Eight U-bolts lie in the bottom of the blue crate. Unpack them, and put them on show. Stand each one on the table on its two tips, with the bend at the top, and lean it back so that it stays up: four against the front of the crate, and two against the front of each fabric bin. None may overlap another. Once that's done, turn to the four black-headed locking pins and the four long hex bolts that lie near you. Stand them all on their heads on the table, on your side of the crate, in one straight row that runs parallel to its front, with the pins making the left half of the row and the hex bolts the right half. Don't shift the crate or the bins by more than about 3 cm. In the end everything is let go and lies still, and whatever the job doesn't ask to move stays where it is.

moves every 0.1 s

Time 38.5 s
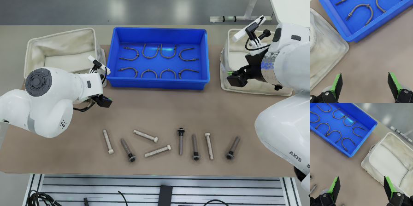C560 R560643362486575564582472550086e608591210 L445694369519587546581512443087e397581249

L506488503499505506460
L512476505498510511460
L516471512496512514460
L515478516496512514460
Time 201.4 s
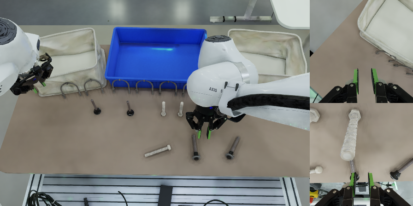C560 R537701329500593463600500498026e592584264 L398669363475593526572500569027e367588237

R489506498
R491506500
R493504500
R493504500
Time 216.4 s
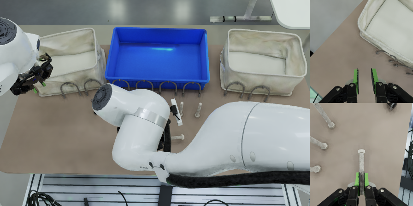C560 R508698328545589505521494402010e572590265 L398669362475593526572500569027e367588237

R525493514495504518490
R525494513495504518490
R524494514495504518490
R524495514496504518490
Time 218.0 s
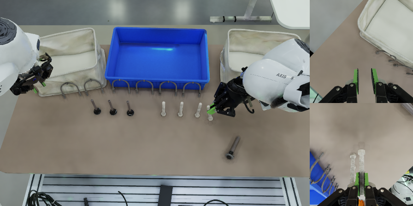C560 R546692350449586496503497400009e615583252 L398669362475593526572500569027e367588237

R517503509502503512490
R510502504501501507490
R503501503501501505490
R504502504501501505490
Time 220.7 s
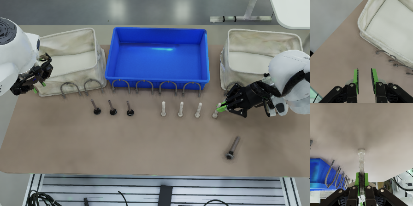C560 R554698355431573501498499400009e615583257 L398669362475593526572500569027e367588237

R500505499
R500506499
R500500500
R500500500500500500490
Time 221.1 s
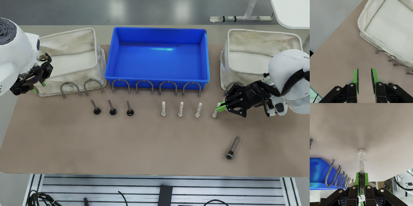C560 R554698355431572501498500400009e615583258 L398669362475593526572500569027e367588237

hold
hold
R500500499500500500518
R500501499500500500518
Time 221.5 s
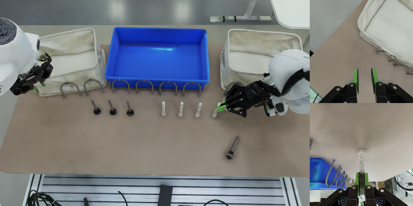C560 R554698355431572501498500400014e615583258 L398669362475593526572500569027e367588237

R500501499500500500518
R500500500500500500509
hold
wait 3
R510486495500498499500
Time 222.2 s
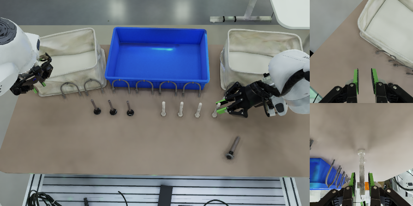C560 R554698355431572501498500400028e616583257 L398669362475593526572500569027e367588237

R521472491500496499500
R525470486501489497500
R521481483501483495500
R513494482500481493500
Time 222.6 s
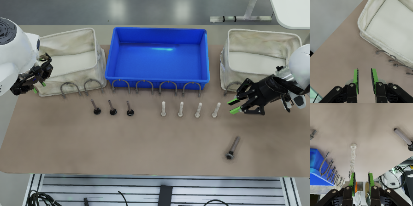C560 R562688349435576491516501401028e623584250 L398669362475593526572500569027e367588237

R513495481500481494500
R513500476499481496500
R510504475499482497500
R506509476499481499500
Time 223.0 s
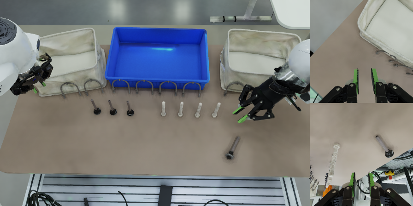C560 R566688339444578473543500410028e622584251 L398669362475593526572500569027e367588237

R505512477499481499500
R503515479498481500500
R501517480498481500500
R502518484498482501500
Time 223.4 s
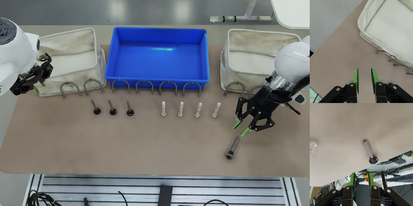C560 R567695330454577457566498425028e617584256 L398669362475593526572500569027e367588237

R503515489498485502500
R502512492498489502500
R501506496499495501500
R501506498499495501500
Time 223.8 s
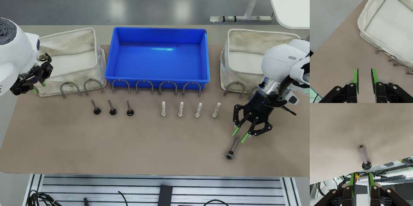C560 R567699327459576450576498435028e610583262 L398669362475593526572500569027e367588237

R502506498499494502500
R502508497498494501500
R500507498499495501500
R501505497499495501500
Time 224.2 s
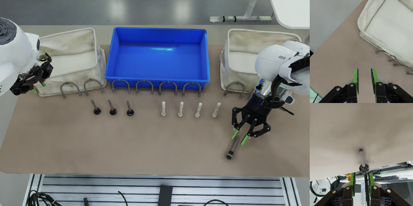C560 R567702325461574445581499442028e604584266 L398669362475593526572500569027e367588237

R502506497499495501500
R501506498499496501500
R500503500
hold
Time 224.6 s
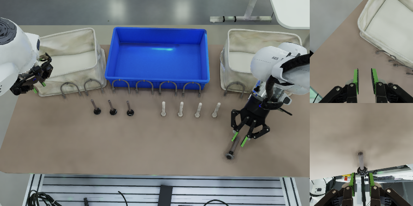C560 R568704325463573443584500446028e601584268 L398669362475593526572500569027e367588237

hold
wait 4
R500507499
R499512498500499500500
R499515498
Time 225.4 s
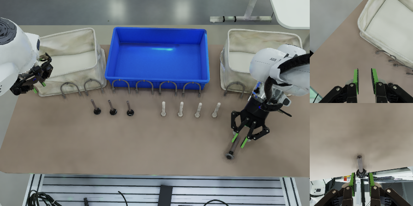C560 R568706324463573442584500446028e599585269 L398669362475593526572500569027e367588237

R498512499
R498508499
R498507498
R498508498
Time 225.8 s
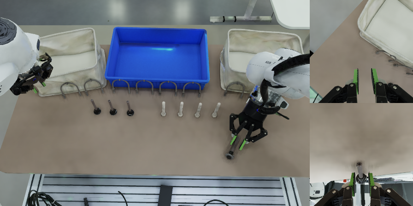C560 R567709323463573442584500446028e597585271 L398669362475593526572500569027e367588237

R498506499
R498505500
R499505501
R499505501500499499472
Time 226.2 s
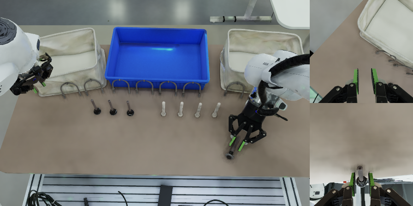C560 R567711323464573442584500446026e595585271 L398669362475593526572500569027e367588237

R499503500500499499472
R499501501500500500475
R500500500500501500485
R500500500500500500491
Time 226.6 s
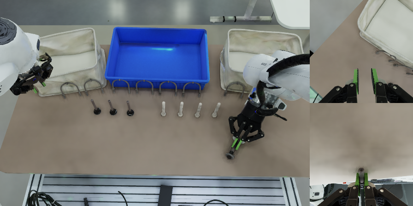C560 R567712323464573442585499447008e594586272 L398669362475593526572500569027e367588237

R499500499500500500491
R500500500500500500491
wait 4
R500491500
R500482500
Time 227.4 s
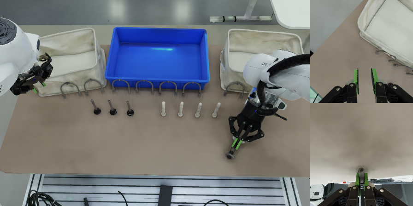C560 R567711323464573442585500447008e595586272 L398669362475593526572500569027e367588237

R487480502505500498491
R475485504509499496491
R467492505514499494491
R470494507516499494491
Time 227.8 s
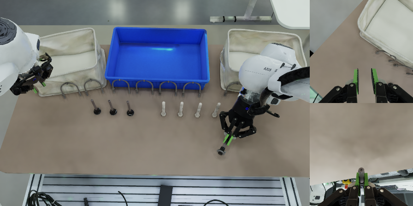C560 R557704326469583453586503448008e607583262 L398669362475593526572500569027e367588237

R472494508518499494491
R470494507517499493491
R469496509517499492491
R470495510516498493491
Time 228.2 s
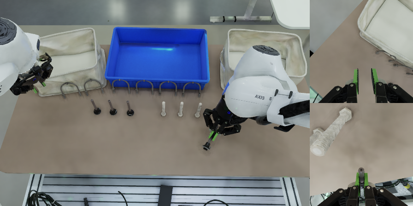C560 R546701329477593473587508451008e614583256 L398669362475593526572500569027e367588237

R471495510516498493491
R472495511517499493491
R471496511517499492491
R471496511517499492491
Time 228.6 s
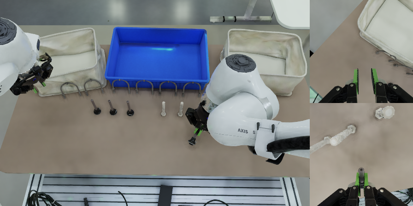C560 R532699334488599499590511457008e610582254 L398669362475593526572500569027e367588237

R471496514516498492491
R471497515517498492491
R471497516517499492491
R471497516517499492491
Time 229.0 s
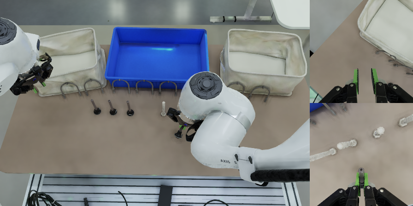C560 R519697339498597523592511462008e602582255 L398669362475593526572500569027e367588237

R472497516516499491491
R472497518516499491491
R471498517517499491491
R471499518517499491491
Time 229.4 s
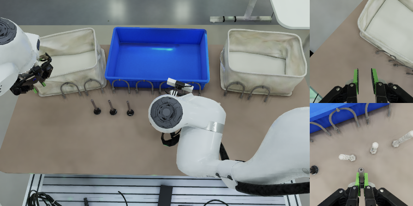C560 R507696346509589546594508467008e590583258 L398669362475593526572500569027e367588237

R471500518517499491491
R471500519516499491491
R483501511510500495491
R486502510509500496491
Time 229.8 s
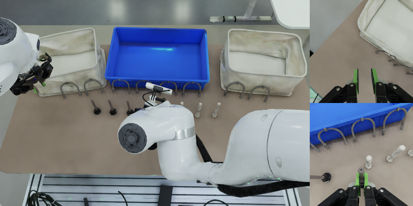C560 R497696351516577561595504470008e578587262 L398669362475593526572500569027e367588237

R487501512509499495491
R481503512510500494491
R487504506506500497491
R493502506505500498491
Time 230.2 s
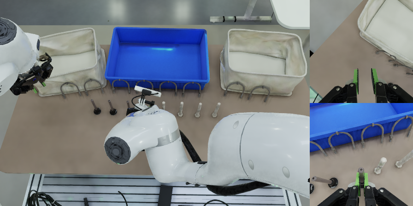C560 R492697355520569570596502471008e571590264 L398669362475593526572500569027e367588237

R496502507505500498491
R492505507505500497491
R491505505504500497491
R494502505504500498491
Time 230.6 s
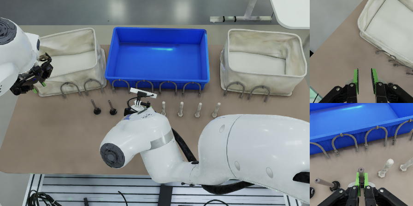C560 R490698357522564573596501471008e567592265 L398669362475593526572500569027e367588237

R495501505504500498491
R494504504504500498491
R494504504503500498491e493505507
R496502502e497503506
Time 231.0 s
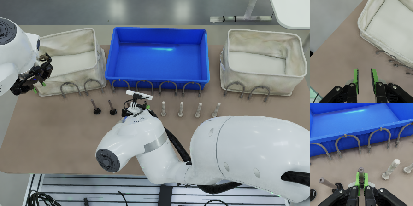C560 R488699358523560577596499471008e564593266 L398669362475593526572500569027e367588237

hold
hold
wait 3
R500503501499500500491
R500506501498499501491
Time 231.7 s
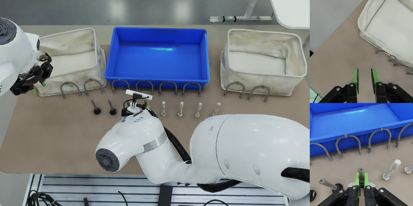C560 R488700359523560576596499471008e564594267 L398669362475593526572500569027e367588237

R500507501497499501491
R501506501
R500504500
R499505500
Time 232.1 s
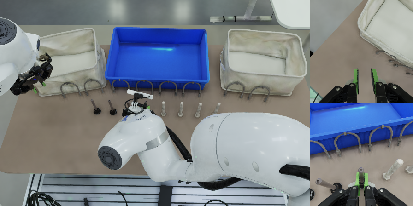C560 R488702359522562575596499472008e564594268 L398669362475593526572500569027e367588237

R499505500
R499505500
R500500500
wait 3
R500500500500500500518
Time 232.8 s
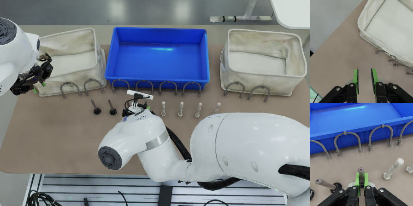C560 R488702359522562575596499472008e564594268 L398669362475593526572500569027e367588237

R500501500500500500518
R500501500500500500518
R500501500500500500509
hold
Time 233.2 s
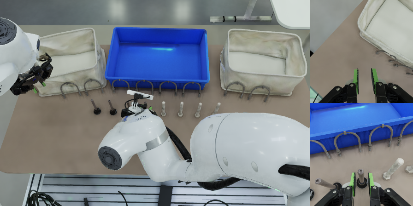C560 R488702359522562575596499472027e564594267 L398669362475593526572500569027e367588237

hold
R495489491
R491476482
R491462477498500500500
R495458480496501500500
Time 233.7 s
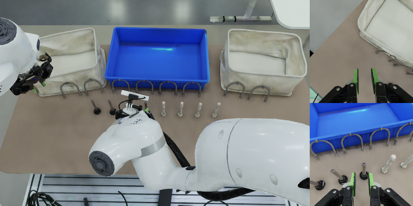C560 R485691352522563575596500472026e568591264 L398669362475593526572500569027e367588237

R497458488493501501500
R497458489492500501500
R498457491491500502540
R500456492490500502540
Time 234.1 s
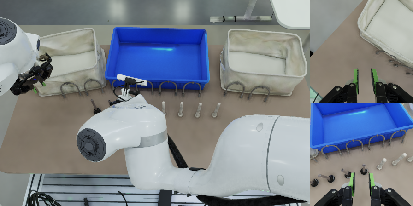C560 R483673348520572567596499472034e576587260 L398669362475593526572500569027e367588237

R500456494489500503540
R500456495489500503540
R501457497489500503538
R501456498488500503529
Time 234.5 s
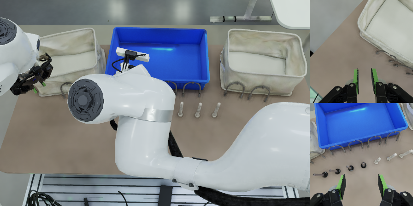C560 R483654347516582555596500473071e581585259 L398669362475593526572500569027e367588237

R503456500491500502520
R504456501495500500511
R502476499
R500494499
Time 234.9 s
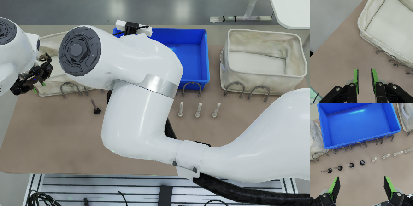C560 R485640347515586549596499473086e581585259 L398669362475593526572500569027e367588237

R499505500
hold
R501497499
R501499499
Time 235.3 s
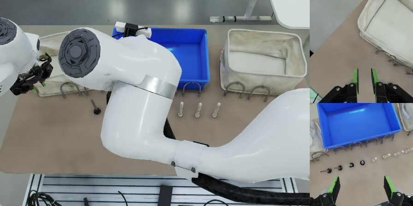C560 R484641347515586549596499472086e581585259 L398669362475593526572500569027e367588237

hold
hold
hold
hold
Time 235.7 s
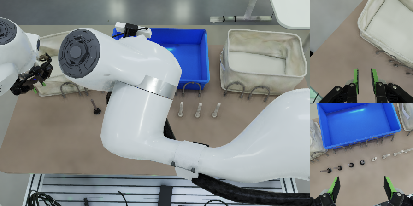C560 R484641347515586549596499473086e581585259 L398669362475593526572500569027e367588237

hold
hold
hold
hold
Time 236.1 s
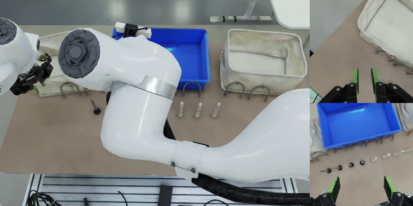C560 R484641347515586549596499473086e581585259 L398669362475593526572500569027e367588237

hold
hold
hold
hold
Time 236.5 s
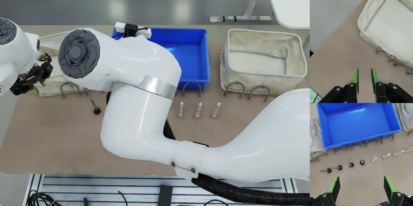C560 R484641347515586549596499473086e581585259 L398669362475593526572500569027e367588237

done
